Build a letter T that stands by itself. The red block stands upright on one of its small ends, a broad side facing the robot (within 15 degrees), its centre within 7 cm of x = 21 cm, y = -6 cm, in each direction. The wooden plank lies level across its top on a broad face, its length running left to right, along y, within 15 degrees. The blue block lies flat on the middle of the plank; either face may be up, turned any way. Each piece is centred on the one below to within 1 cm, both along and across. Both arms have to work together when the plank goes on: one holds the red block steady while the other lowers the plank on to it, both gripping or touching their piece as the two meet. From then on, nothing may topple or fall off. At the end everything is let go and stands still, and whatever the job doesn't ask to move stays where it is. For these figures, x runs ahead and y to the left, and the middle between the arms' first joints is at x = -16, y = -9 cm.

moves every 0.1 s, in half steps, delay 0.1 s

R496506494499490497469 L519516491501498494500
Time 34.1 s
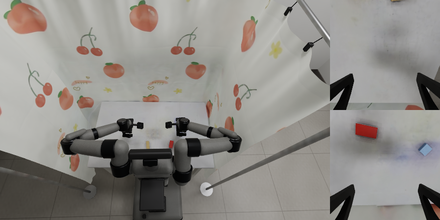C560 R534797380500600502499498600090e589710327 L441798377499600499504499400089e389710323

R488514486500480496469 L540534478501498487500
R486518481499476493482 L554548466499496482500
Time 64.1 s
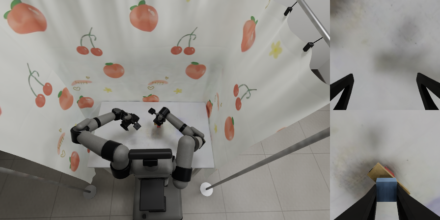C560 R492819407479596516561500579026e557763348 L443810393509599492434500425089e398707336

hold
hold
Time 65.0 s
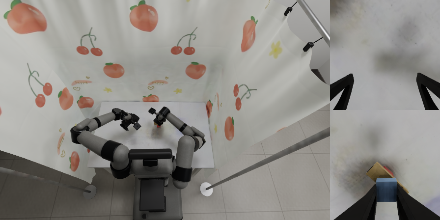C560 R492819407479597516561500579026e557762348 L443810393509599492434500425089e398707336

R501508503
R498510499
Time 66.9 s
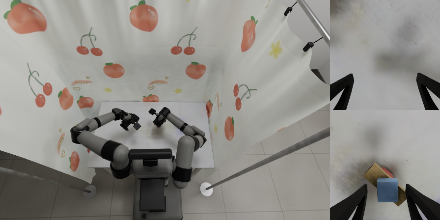C560 R493821408479597516561500579054e558760349 L443810393509599492434500425089e398707336

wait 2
R502484501
R502470501
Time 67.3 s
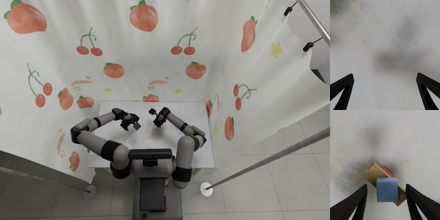C560 R493821407480597516561500579054e558760349 L443810393509599492434500425089e398707336

R504446495
R509430495
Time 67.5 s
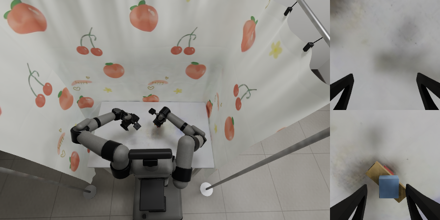C560 R493818407479597515561501579054e558760349 L443810393509599492434500425089e398707336

R517424486
R527426472
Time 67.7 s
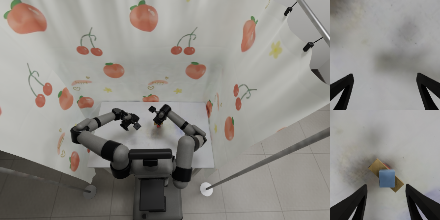C560 R493810406478596516561501579054e559759350 L443810393509599492434500425089e398707336

R527454488
R517478505
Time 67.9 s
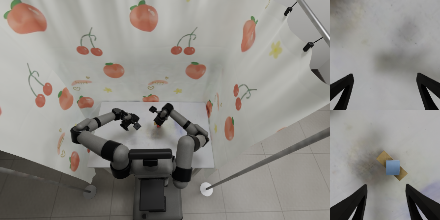C560 R495804403478596515561502579054e562757349 L443810393509599492434500425089e398707336

R506496501
hold
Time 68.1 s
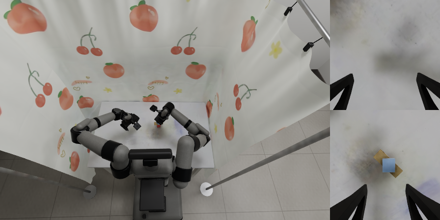C560 R496803404478596516561501579054e563755350 L443810393509599492434500425089e398707336

hold
R503498499
hold
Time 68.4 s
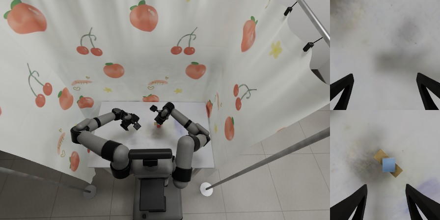C560 R496803404478596515561501579054e563755350 L443810393509599492434500425089e398707336

hold
hold
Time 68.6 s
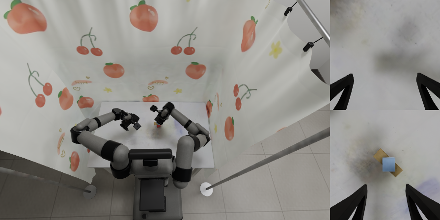C560 R496803404479596515561501579054e563755350 L443810393509599492434500425089e398707336

hold
hold
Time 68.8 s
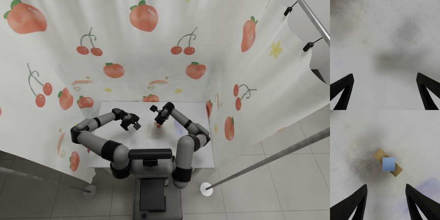C560 R496803404479597515561501579054e563755350 L443810393509599492434500425089e398707336

hold
hold
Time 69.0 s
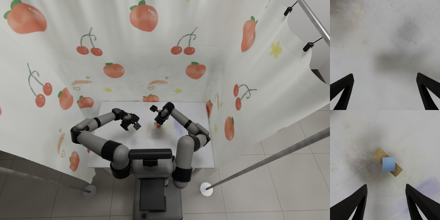C560 R496803404479597515561501579054e563755350 L443810393509599492434500425089e398707336

hold
hold
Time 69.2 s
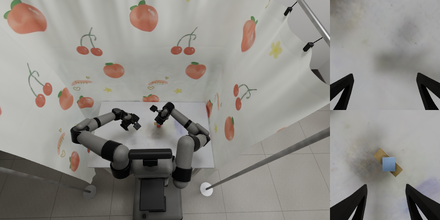C560 R496803404479597515561501579054e563755350 L443810393509599492434500425089e398707336

hold
hold
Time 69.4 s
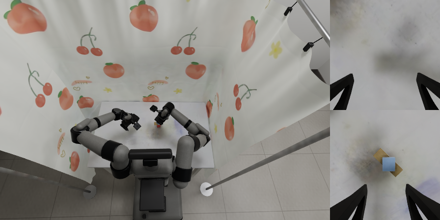C560 R496803404479597515561501579054e563755350 L443810393509599492434500425089e398707336

hold
hold
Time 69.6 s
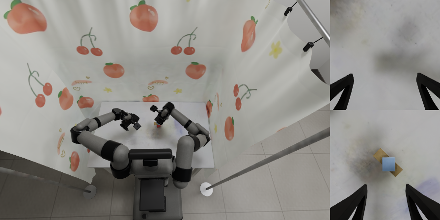C560 R496803404479597515561501579054e563755350 L443810393509599492434500425089e398707336

done
